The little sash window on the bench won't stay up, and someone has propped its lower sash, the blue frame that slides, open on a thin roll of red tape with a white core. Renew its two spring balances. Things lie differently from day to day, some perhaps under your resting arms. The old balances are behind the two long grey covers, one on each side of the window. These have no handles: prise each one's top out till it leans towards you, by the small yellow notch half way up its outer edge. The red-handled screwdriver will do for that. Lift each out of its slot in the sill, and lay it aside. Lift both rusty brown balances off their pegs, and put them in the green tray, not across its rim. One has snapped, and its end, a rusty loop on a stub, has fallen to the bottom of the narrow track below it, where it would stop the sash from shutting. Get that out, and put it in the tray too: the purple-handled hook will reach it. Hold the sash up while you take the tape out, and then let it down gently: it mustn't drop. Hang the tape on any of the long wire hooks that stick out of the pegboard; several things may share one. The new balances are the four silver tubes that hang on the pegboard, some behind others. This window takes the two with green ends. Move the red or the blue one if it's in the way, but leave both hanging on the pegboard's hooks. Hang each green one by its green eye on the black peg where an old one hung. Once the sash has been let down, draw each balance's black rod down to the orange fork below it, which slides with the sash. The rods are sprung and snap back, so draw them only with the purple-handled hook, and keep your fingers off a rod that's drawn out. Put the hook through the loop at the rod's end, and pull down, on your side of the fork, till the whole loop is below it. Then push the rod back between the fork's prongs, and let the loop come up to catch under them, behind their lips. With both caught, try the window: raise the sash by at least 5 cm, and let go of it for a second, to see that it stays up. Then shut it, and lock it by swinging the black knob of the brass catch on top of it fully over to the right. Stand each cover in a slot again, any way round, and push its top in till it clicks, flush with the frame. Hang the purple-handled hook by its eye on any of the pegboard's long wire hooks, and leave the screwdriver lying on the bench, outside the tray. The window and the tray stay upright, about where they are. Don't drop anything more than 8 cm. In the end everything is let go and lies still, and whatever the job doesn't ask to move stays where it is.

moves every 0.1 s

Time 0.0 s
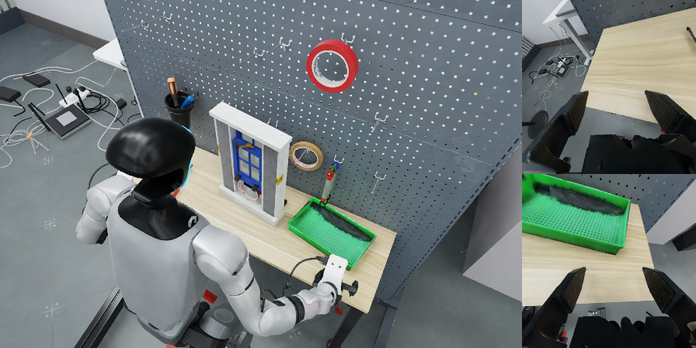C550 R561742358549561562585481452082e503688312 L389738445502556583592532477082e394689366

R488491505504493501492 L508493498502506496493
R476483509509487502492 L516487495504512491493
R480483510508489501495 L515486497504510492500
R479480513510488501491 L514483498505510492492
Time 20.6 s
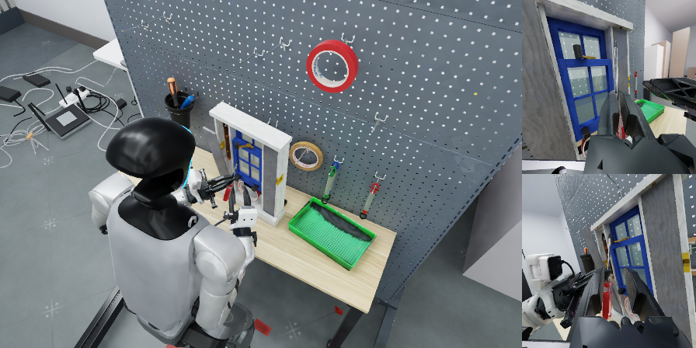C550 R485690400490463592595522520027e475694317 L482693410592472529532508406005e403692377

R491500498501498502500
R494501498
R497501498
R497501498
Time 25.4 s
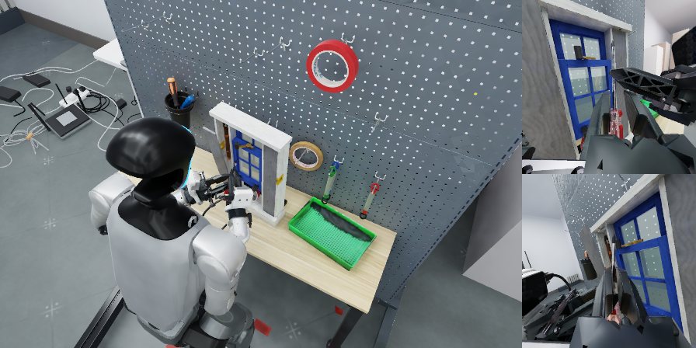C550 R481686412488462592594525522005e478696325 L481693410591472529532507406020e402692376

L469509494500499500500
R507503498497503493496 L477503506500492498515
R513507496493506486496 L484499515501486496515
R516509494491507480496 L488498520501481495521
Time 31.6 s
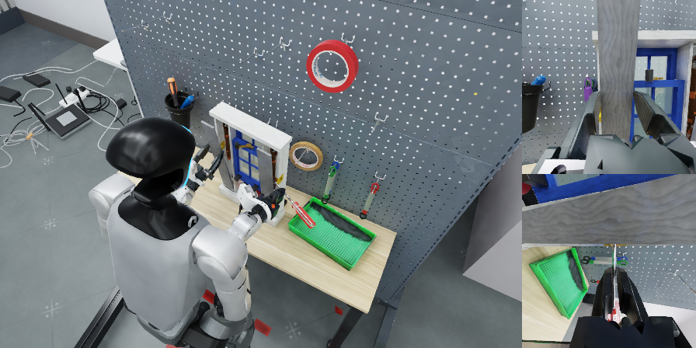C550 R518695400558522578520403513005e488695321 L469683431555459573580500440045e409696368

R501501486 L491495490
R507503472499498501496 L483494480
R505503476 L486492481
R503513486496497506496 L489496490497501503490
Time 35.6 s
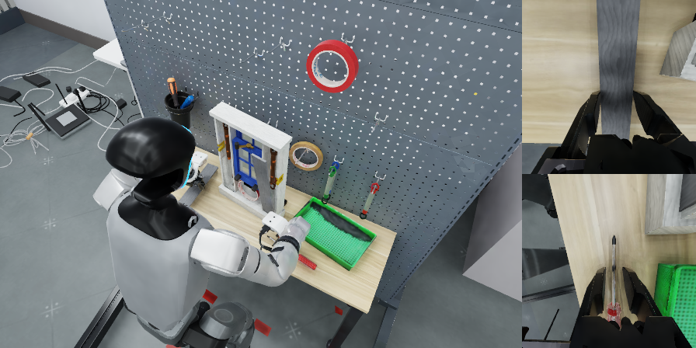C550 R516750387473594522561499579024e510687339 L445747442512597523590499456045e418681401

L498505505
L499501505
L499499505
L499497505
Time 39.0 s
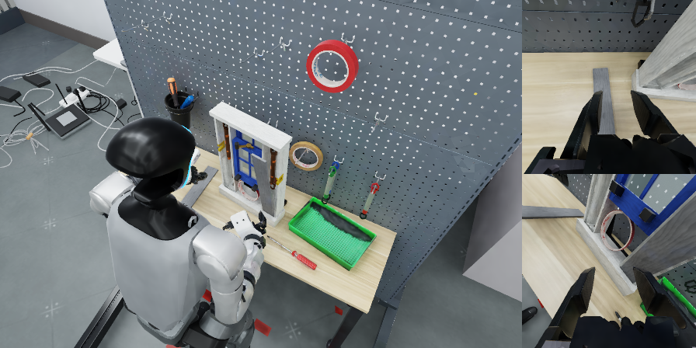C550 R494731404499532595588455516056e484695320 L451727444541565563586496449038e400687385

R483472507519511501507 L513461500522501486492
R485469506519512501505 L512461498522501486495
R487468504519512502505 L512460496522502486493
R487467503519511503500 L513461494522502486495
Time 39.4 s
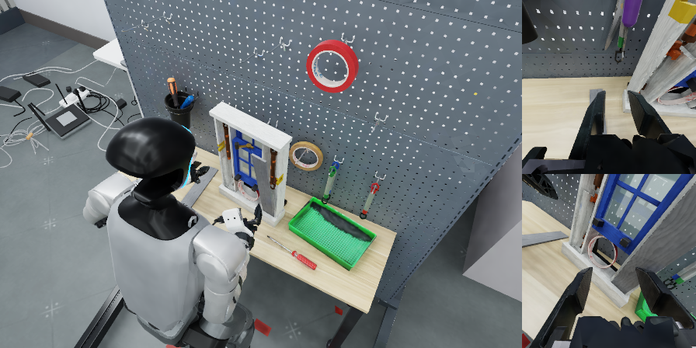C550 R492721405516510598589455490063e478695321 L455716443551541576584495446030e397688379

R489478501513506502500e494499500 L509472496515501491495e500505487
R490478500513506503500 L510473494515501491500
R489486500509503503500e499500499 L505482496510501495500e501503492
R490490501506501503500e501500500 L502488497506500496500e500501495
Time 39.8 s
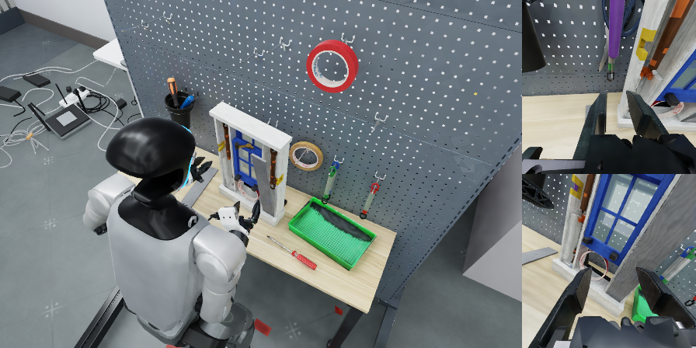C550 R492715405524498597588458477063e477695321 L459708441555525580583496444027e398690375

R491487499508502503500 L505484495509501495500
R492488500507503503500e500500500 L504487495508500495500e501502494
R493480499513505505500 L508478491513501493500
R492486499509502504500e500500501 L505486494508500495500e502503493
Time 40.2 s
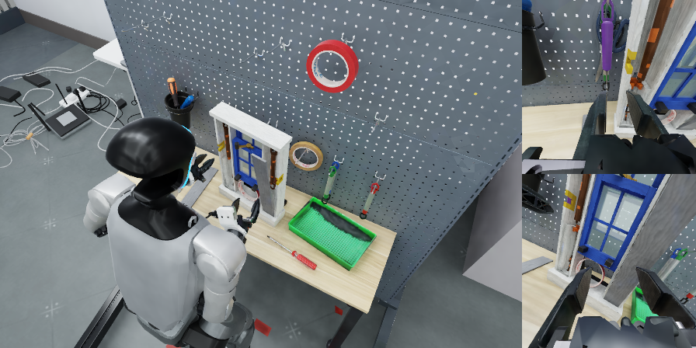C550 R492711405530489595587462468063e478695321 L461703439557512581582497443027e398690374

R494481497513505506500 L508479490512500493500
R493485499509502505500e499500501 L505486493508500495500e504503494
R495480497513504506500 L508479489512501493500
R494486498509502505500e502500502 L504487493508500496500e503503495
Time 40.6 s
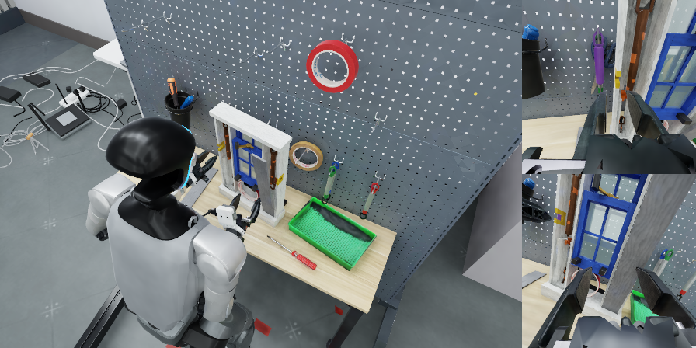C550 R493707404536481592586469460063e478695322 L464697437558500581581498442027e400692372

R497481496513504506500 L508479489512500493500
R500478495516505507500 L510474487514501491500
R499482496513504506500e499500504 L508479489511501493500e507504496
R500481495514504507500 L509478489512501493500
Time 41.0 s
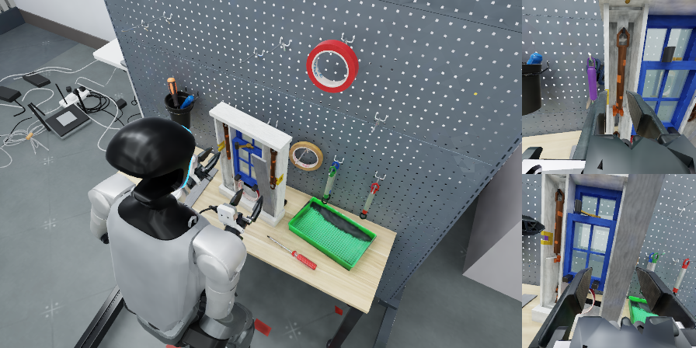C550 R495700402545468584584482449063e478696324 L468689434558482579580499441027e403693371

R500484495512503506500 L508485496508500496491
R500485495511503505500 L509489501505500497491
R499489497508502504500 L506496505501500499495
R499490498506501504500 L505498505
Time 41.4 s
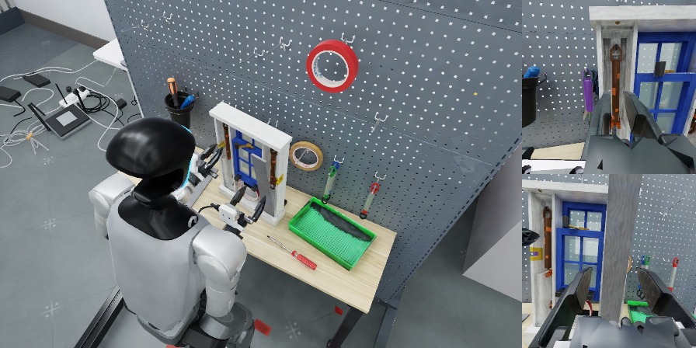C550 R498695400550462577582492443063e478696325 L471684434558474577580501440018e406694373

R498490498506501503500 L504499505
R497493499505500503500e500500501 L501500504e503501502
R496493499505500503500 L501500504
R495493499505500503500 L502500505
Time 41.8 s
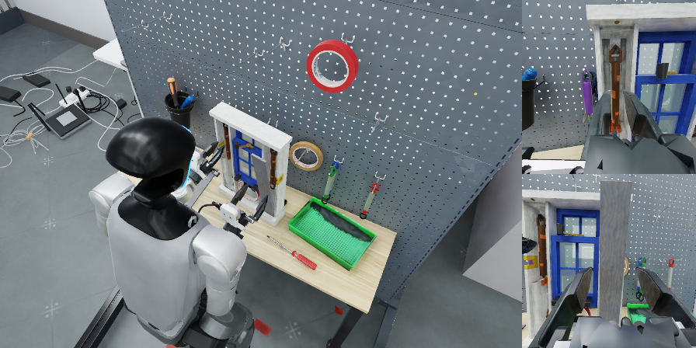C550 R499693400553459574580496440063e478696325 L472684435558474577580501440018e407694374

R495495499504499502500 L502500504
R494496500503498502500 L500501503
R493497501 L498502501
R493499501 L498501501
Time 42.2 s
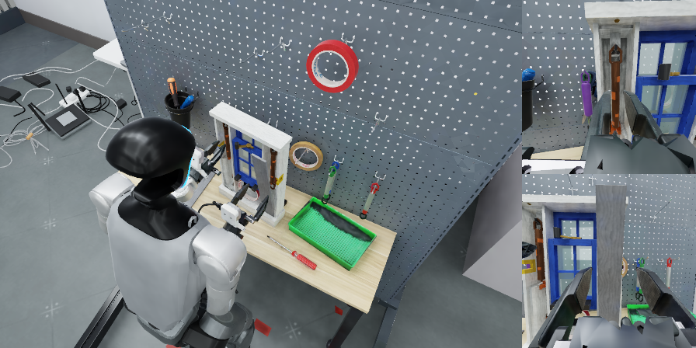C550 R500692399555458573580499439063e478696326 L472683436558475577580501440018e408694374

R493498501 L498501501
R493499501
R494499501
R496500501
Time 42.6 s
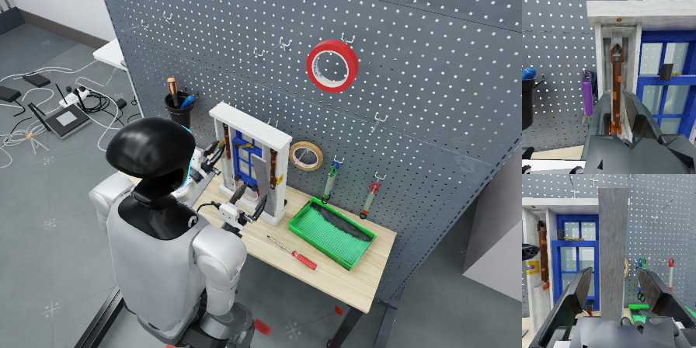C550 R498692400554458573580499441063e478696325 L472684436558475578580500441018e408694374

R498500500
hold
hold
hold
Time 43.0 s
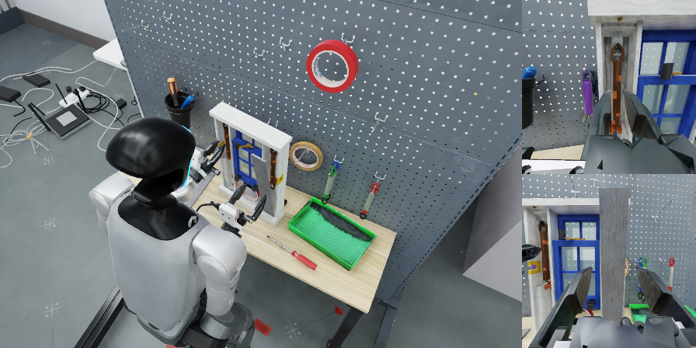C550 R498692399554458573581500441063e478696326 L472684436558475578580500441018e408694374

hold
R507495509500500500495 L504499502
R514490518500501500495 L507498505
R517490520 L508497508
R515492515 L507499509
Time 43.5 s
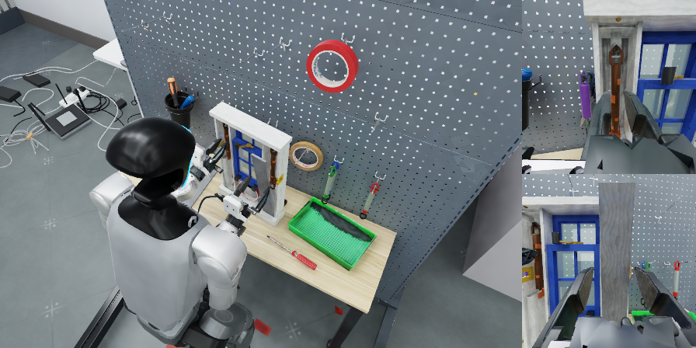C550 R501689405553458573581500441059e479696329 L474683438558475578580500440018e409695376

R509497508 L506499509
R506498504 L506499509
R503499501 L506498509
R502499501 L506498509
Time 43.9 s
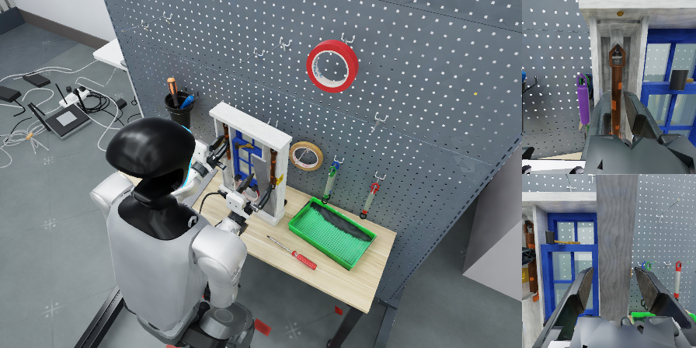C550 R502689406554458573580500441059e480696330 L476682441558475578580500440018e411695378

R502499501 L504499506
R502499501 L502500504
R502499501500500500460 L501500502501500500481
R501500500500500500460 L501499502501500500481
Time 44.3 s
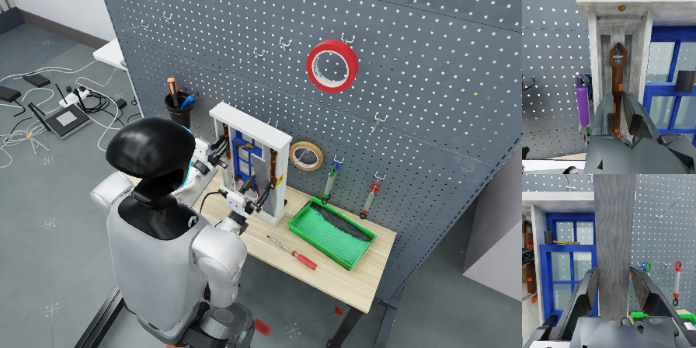C550 R503689406554458573580500440045e480696330 L477682442558475578580500440014e412694379

R501500500500500500460 L501499501501500500487
R500500500500500500460 L501499501501500500487
R500500500500500500460 L501499501501500500487
R500500500500500500460
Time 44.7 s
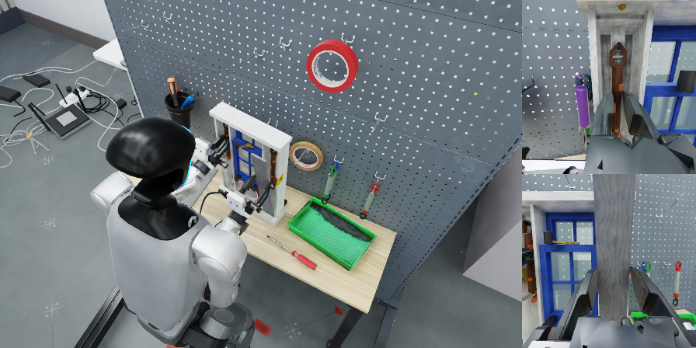C550 R503689406554458573580500440045e480696330 L477682442558475578580500440014e413694379

R500493499 L500493500
R499487498 L500487500
R499488498e500500494 L500487499e498499502
R498487498 L499492500
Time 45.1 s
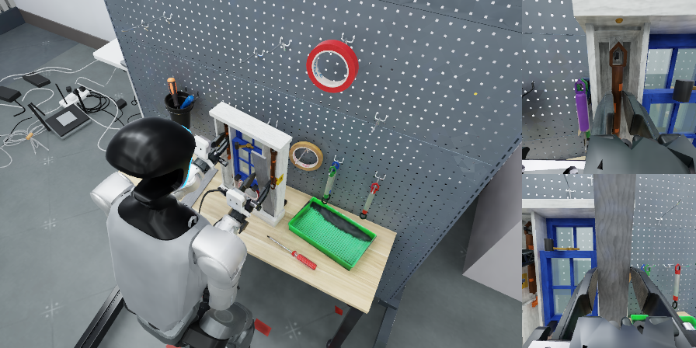C550 R503685406554459573580499440045e479696328 L477679442558475577580501440014e412694380

R497486498 L499496500
R498489498 L495498494
R499494499 L490498488
R491496489 L482498478
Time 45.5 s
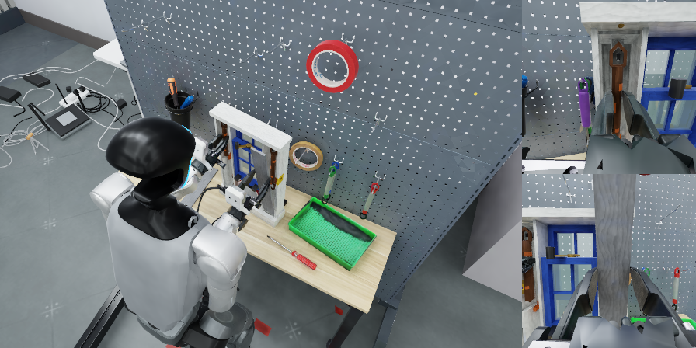C550 R503682406554458573580499440045e479696327 L475680440558475578580500440014e411694378

R491496489e496499488 L488497482e485499487
R493496492e502500492 L495495489e493499494
R496495499e509501499 L501494496e499500500
R490495489 L491497486
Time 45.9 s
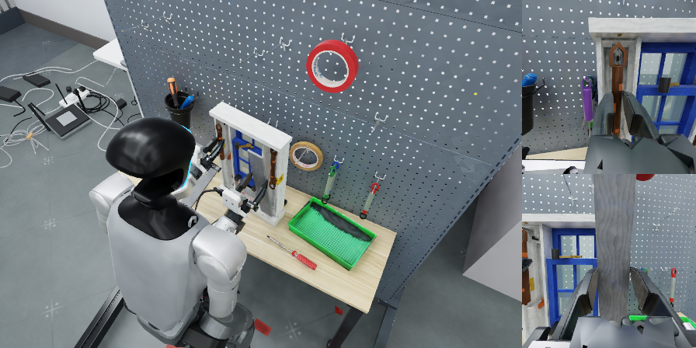C550 R501682403554458573580499440045e479696324 L472680437558476578580499440014e407694375

R489496488 L490498484
R492496491e499499492 L493496488e491498492
R487500502496497496490 L489501494502506499490
R489502504496497496490e505500498 L489504496501506500490e486494497
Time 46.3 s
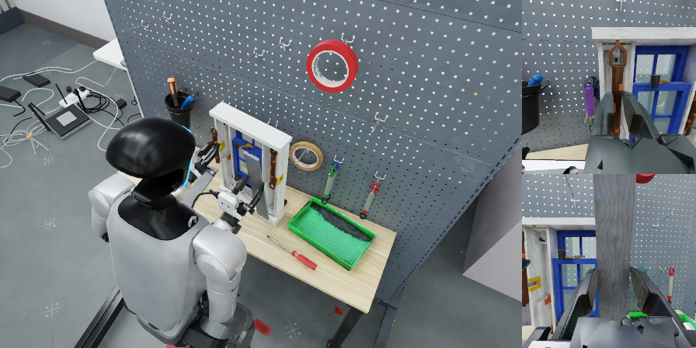C550 R498682401554460574581498441045e479696322 L468680433560475576579501438014e403693372

R484504507492495495490 L480510497500508500490
R487503505494496496490e504500498 L487505498499505499490e487494497
R484507510490495495490 L478512501499509500490
R488505508493496496490e505500502 L485507501500507500490e488493500
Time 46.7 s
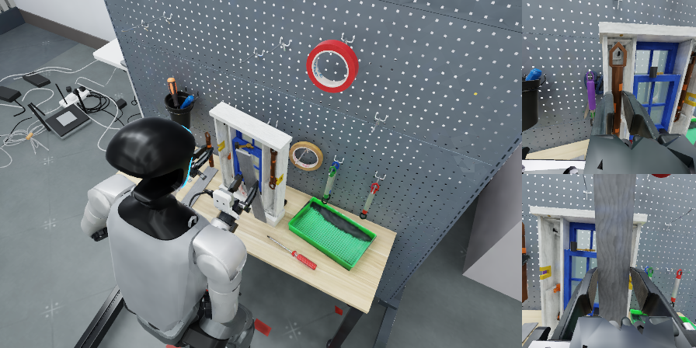C550 R494684403548465581583489446045e480696322 L463684432567476570572501431014e397690371

R485507513490495495490 L475513503499509501490
R488505511493496496490 L482509501500507500490
R493505507495498498490e502500503 L486507502499504500490e493495500
R489506509492496496490 L481508502500507499490
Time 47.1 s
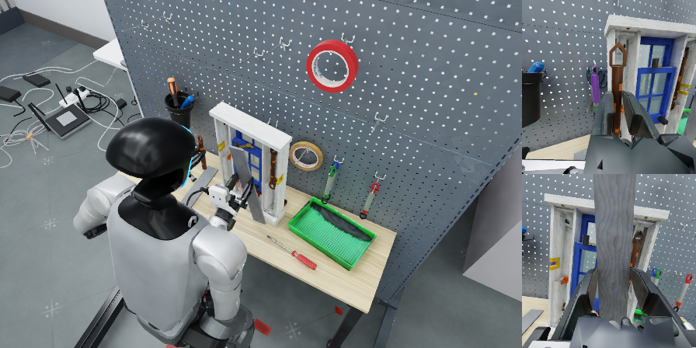C550 R490686407543470585585481451045e481696323 L458687432574477564565500424014e393688371

R490506507493497497490e504500503 L483508501499506500490e492494501
R486509512489495496490 L473513503499508501490
R488506510492496497490 L479509501499507500490
R492505506494498498490e502500504 L482507503500503500490e495495502
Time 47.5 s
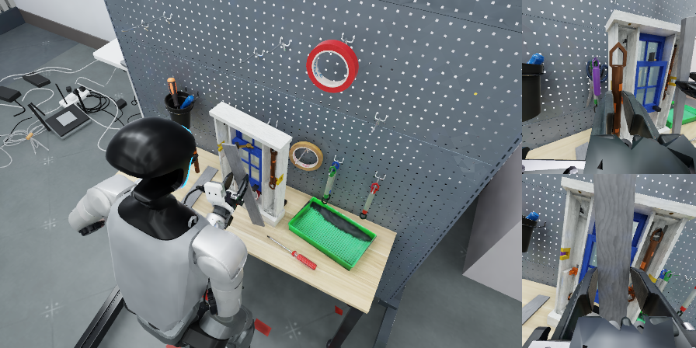C550 R486689411537478590586472457045e482696325 L452691432580478556558500418014e391686372

R488506509492496496490 L491501502
R490504508494497497490e503500506 L494500502e498498500
R486509512488496495490 L497500501
R490506508492497497490e502500507 L497501501e498499499
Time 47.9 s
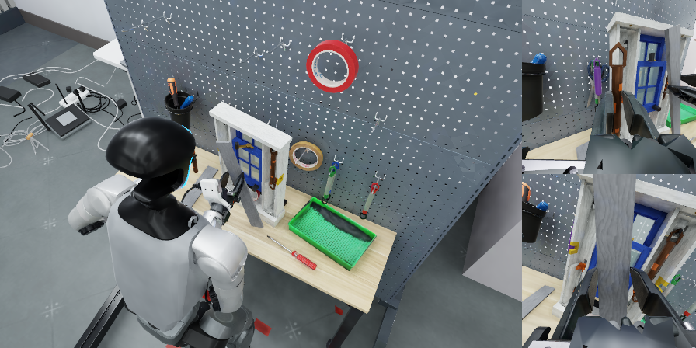C550 R483691414533486593586464464045e483696328 L451691432580477556558500418014e391685372

R487509510488496496490 L496500502
R484513512485495495490 L497500501
R482518514480494494490
R488512509487496495490e499499511 Le499500499
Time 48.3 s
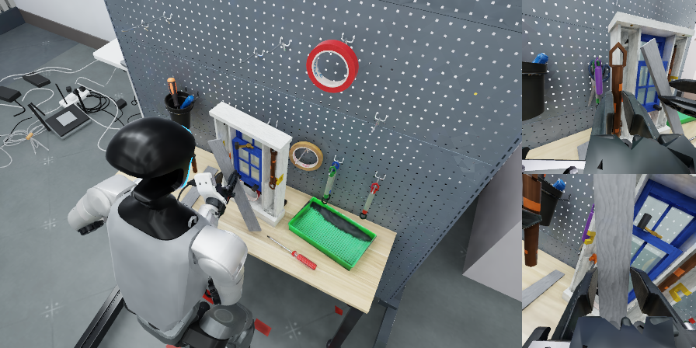C550 R478695418527500596586456476045e482696332 L451691432579478556558500418014e391685372

R490513507487497495490
R494508504492498497490e502499509 Le499500499
R492515505486497497490
R495510502491498498490e502499509 Le500500499
